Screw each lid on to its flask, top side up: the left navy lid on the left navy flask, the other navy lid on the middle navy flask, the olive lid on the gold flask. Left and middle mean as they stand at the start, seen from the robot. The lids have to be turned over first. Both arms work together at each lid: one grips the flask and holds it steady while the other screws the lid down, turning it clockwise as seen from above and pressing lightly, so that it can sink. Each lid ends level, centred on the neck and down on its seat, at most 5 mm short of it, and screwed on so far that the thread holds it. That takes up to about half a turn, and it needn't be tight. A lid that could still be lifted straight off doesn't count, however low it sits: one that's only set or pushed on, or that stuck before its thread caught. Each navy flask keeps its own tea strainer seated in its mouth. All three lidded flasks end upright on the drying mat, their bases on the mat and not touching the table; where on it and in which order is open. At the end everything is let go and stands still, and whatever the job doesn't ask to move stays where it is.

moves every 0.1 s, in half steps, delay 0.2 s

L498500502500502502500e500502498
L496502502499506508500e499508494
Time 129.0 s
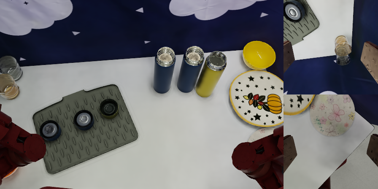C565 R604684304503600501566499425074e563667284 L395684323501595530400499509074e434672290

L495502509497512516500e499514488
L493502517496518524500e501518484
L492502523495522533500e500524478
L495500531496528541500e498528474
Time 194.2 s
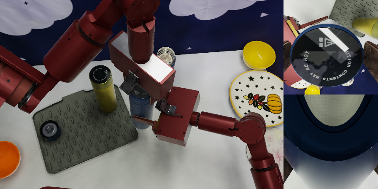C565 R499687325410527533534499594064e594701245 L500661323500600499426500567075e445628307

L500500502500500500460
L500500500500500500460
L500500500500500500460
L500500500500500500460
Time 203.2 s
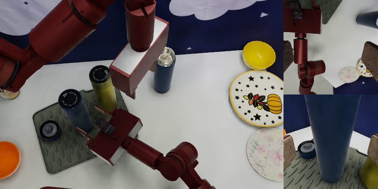C565 R461704322421526555557499582076e571702236 L500651324500600500553500585075e441614311

hold
R533510527498508500500e512502497
R616532588496532502500e533508485
R711554637498556502500e556512471
R770564642500564498500e567510464
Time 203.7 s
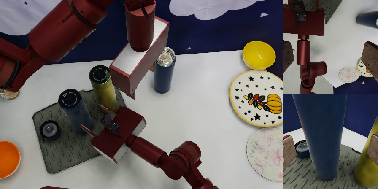C565 R472706331427526563566501575076e575703234 L500651324500600500553500585075e441614311

R765554608502556496500e563506466
R682532562502538498500e542502476
R572512522502514498500e517500490
R510502501
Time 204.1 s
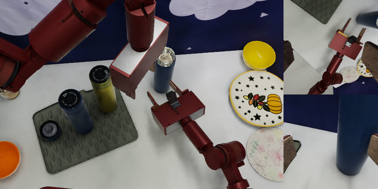C565 R520716354456526586589500546076e585705229 L500651324500600500553500585075e441614311

hold
hold
hold
hold
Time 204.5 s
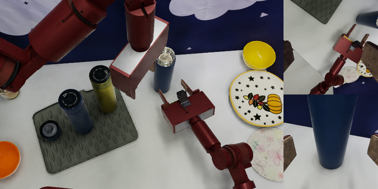C565 R525718355459526587590499543076e587705228 L500651324500600500553500585075e441615311

L500506500e498506500
L500518502502502500500e498518502
L501538506504506500500e496534502
L501556508504508500500e494552503
L501570508504508498500e492568501
L503584506506510497500e490582497
L502594504508512495500e489594491
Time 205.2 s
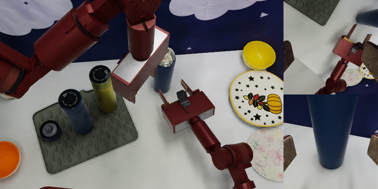C565 R525718355459526587590499543076e587705228 L500662325501600503558497581075e440626310

L502600500507512493500e486606481
L502602498509510493500e485612471
L501604492511508493500e482616459
L499602486513508491500e479620448
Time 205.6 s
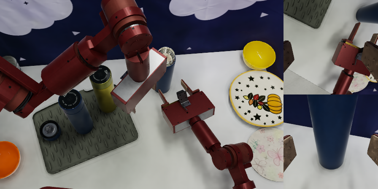C565 R525718355459526587590499543076e587705228 L501680326505599509564490576075e437644308

L494596480515506489500e476620434
L486588477515502489500e475616422
L478582476513498491500e476608410
L467574473513494493500e477600398
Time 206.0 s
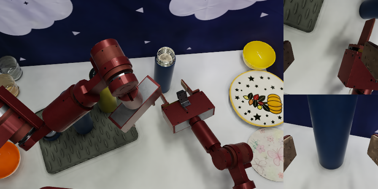C565 R525718355459526587590499543076e587705228 L501701323513597520567476570075e433669296

L459564470516492495500e474590388
L447556467516490499500e473578384
L435546466514486501500e473564382
L426538465512484503500e475550380
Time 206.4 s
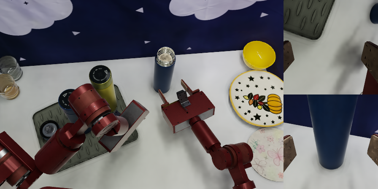C565 R525718355459526587590499543076e587705228 L493715318517593533563464569075e427690274

L420530463511484507500e475538384
L416522463511484509500e476528390
L416516463509486509500e476518396
L419512465507486509500e480510407
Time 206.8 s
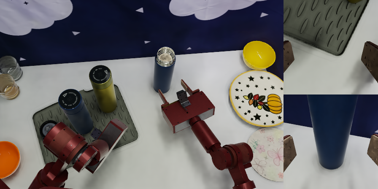C565 R525718355459526587590499543076e587705228 L475722310508589545556458572075e422700247

L427508467505488510500e483504421
L441504471503490510500e486500439
L458502480503492508500e492498457
L475500488e494498474
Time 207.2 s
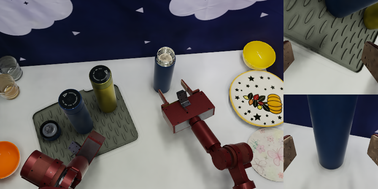C565 R525718355459526587590499543076e587705228 L461724305499587549553459574075e418702231

L489500495e495500490
hold
hold
hold
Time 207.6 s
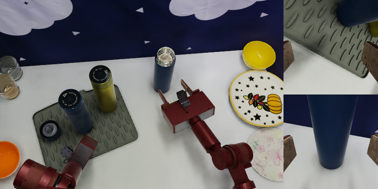C565 R525718355459526587590499543076e587705228 L456724302496587550552459575075e417702226

hold
L496504502500498502500e500500498
L483512510505496508500e499500490
L465520517507494515500e494498480
L447526519510490523500e493498472
L436528522515492531500e493496463
L428528523517496537500e490494457
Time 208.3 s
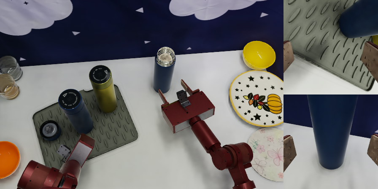C565 R525718355459526587590499543076e587705228 L450727305486584553552460576075e416702223

L427522519520500542500e490492455
L433514514520506546500e490490453
L445508511518512549500e492488453
L463504507516518547500e492488455
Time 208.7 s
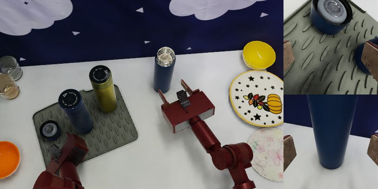C565 R525718355459526587590499543076e587705228 L435732310462567564561467572075e414700214

L478502504514524545500e490486457
L494500499512526541500e490486459
L508502495509526535500e493486465
L516504495505524530500e493488470
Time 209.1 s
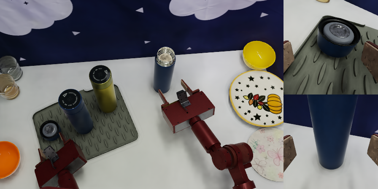C565 R525718355459526587590499543076e587705228 L427732312454541578582486556075e412698204

L516504495502520522500e496490478
L512504495501512512500e497494486
L504502498501504506500e498498496
hold
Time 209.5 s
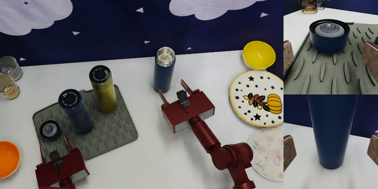C565 R525718355459526587590499543076e587705228 L430733311459532586590499543075e411696199

hold
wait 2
R497500508 L497500506
R493500517 L493502513
R492500521 L492504519
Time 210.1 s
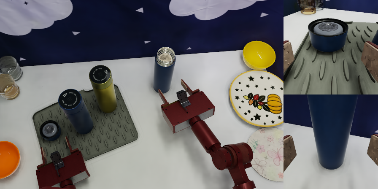C565 R525718356459526587590499543076e587705228 L430733311459531586590500543075e411696199

R490498523 L490506521
R488498523 L488506523
R488498523 L488506523e486512521
R488498523 L490506523e484512522
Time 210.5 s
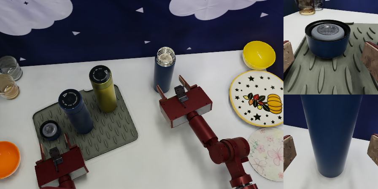C565 R523717360459526588591499542076e585704232 L429734315459531586590500543075e410697201

R488500523 L490504523
R488500523 L490504521
R490498523 L488504521
R490498521 L490504519
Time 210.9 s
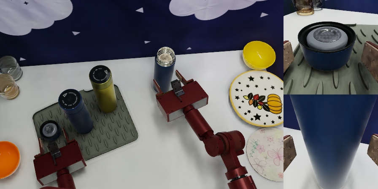C565 R520718366459526588591499542076e583703238 L426736320459531586590500543075e409699206

R490498519 L492502519
R491500517 L493502517
R493500515 L495502512
R497498508 L497500506
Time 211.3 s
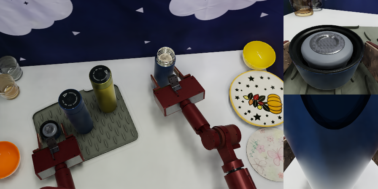C565 R518717370459526588591499542076e582702242 L424736324459531586590500543075e408700208

hold
R500500500500500500460 L500500500500500500460
R500500500500500500460 L500500500500500500460
R500500500500500500460 L500500500500500498460
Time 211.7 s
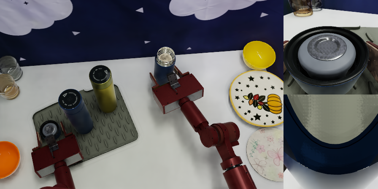C565 R518717371459526588591499543064e581701243 L424736325459531586590500543064e408700209

R500500500500500500460 L500500500500500500460
R500500500500500500460 L500500500500500500460
L500492500
L500486500
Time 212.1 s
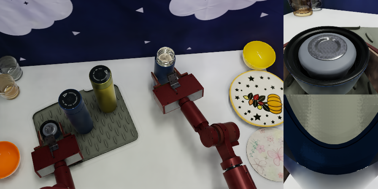C565 R518717371459526588591499543064e581701243 L424736325460531586590500543064e408700209

L500490500
R500490500 L500488500
R500480500 L500480500
R500476500 L500478500
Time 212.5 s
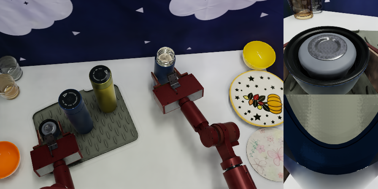C565 R518717371459527587590499543064e581701243 L423733325459531586590500543064e408700208

R500474500 L500480500
R500474500 L500482500
R500476500 L500482500
R500488500 L500490500
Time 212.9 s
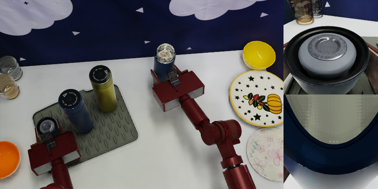C565 R517711371459526587590499543064e579701243 L423729325459531586590500543064e408699207

hold
hold
hold
hold
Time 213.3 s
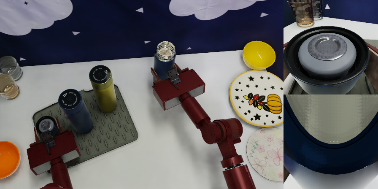C565 R517710371459526587590499543064e578701243 L423728325459531586590500543064e409699207

L498498498500496496490e502500500
L491494493498486482490e511500505
L488492483495472464490e521500510
L493494472489464451490e532498515
L511496463487462441490e538498519
L534498453482462433490e542496520
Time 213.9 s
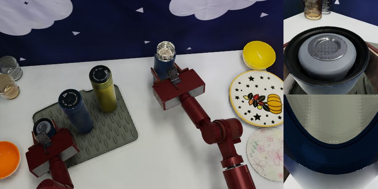C565 R517710371459526587590499543064e578701243 L422727321454545576579482559064e413699209

L557494447478466432490e544494522
L575486445478474434490e542494522
L583478446478482440490e538492519
L578472451481490449490e532492515
